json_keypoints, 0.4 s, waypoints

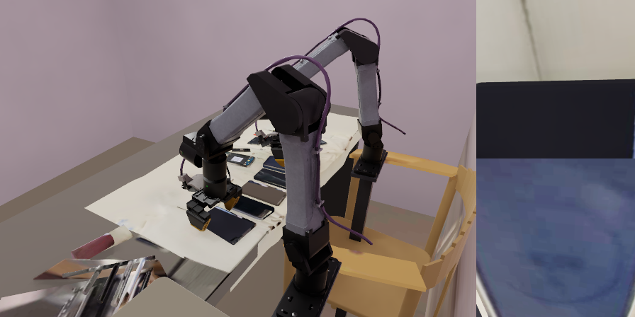R 234 -153 25, -21 23 -95, -2 -97 -23, 88. L 291 211 16, 9 -10 -99, -19 -98 8, 91. Camera -134 864 600, 42 -77 -47, -88 -48 0
{"right": {"points": [258.5, -180.2, 139.0, 234.6, -100.4, 37.2, 233.0, -205.1, 12.4]}, "left": {"points": [280.2, 222.7, 135.4, 280.2, 156.0, 21.1, 301.0, 265.0, 11.8]}}

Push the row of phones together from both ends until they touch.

{"right": {"points": [258.8, -174.6, 139.1, 234.8, -95.2, 37.2, 233.1, -199.1, 12.7]}, "left": {"points": [264.3, 239.0, 142.2, 241.5, 159.7, 38.3, 264.2, 267.4, 12.6]}}
